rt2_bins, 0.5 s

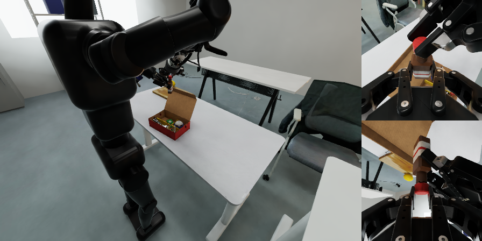R 383 66 330, 36 68 -64, -89 46 0, 23. L 380 70 269, 53 -63 -56, -77 -64 0, 37. Camera -128 -590 602, 55 60 -58, 74 -67 1

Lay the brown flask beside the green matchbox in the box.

0 128 128 123 128 128 128 255 128 128 128 128 128 128 255
